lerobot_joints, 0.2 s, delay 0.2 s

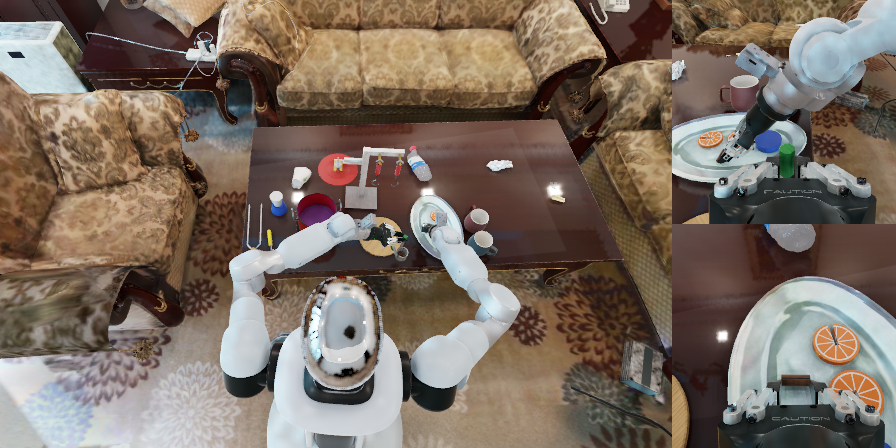R joints -7 48 -43 55 82 -24 10, 694 -368 19, 62 0 -79, 0 -100 0, 31. L joints 1 -75 45 -68 -43 19 28, 540 -235 177, 16 -85 -50, -98 -18 -1, 16. Camera -91 8 1405, 48 2 -87, 6 -100 1
{"right_j1.pos": -6.7, "right_j2.pos": 48.2, "right_j3.pos": -42.7, "right_j4.pos": 54.8, "right_j5.pos": 81.6, "right_j6.pos": -24.3, "right_j7.pos": 10.3, "right_grip.pos": 30, "left_j1.pos": 1.1, "left_j2.pos": -75.4, "left_j3.pos": 44.9, "left_j4.pos": -68.5, "left_j5.pos": -43.3, "left_j6.pos": 18.6, "left_j7.pos": 28.4, "left_grip.pos": 16}

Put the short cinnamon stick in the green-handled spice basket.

{"right_j1.pos": -6.6, "right_j2.pos": 46.2, "right_j3.pos": -42.0, "right_j4.pos": 58.5, "right_j5.pos": 82.5, "right_j6.pos": -25.6, "right_j7.pos": 12.4, "right_grip.pos": 1, "left_j1.pos": 1.1, "left_j2.pos": -75.4, "left_j3.pos": 44.9, "left_j4.pos": -68.5, "left_j5.pos": -43.3, "left_j6.pos": 18.6, "left_j7.pos": 28.4, "left_grip.pos": 0}
